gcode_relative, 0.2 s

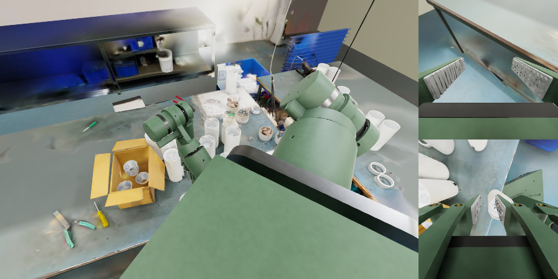R 355 -356 229, 0 0 -100, -91 41 0, 29. L 605 418 106, 72 0 -69, 1 -100 1, 85. Base. Head -58 48. Camera 85 -54 904, 36 -57 -74, -84 -54 0

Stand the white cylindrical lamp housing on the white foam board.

T1 G91 G1 X16.6 Y31.8 Z-8.8 A0.3 B-0.2 C2.7 S30.4
M100 (base) 0.1 0.2 0.0
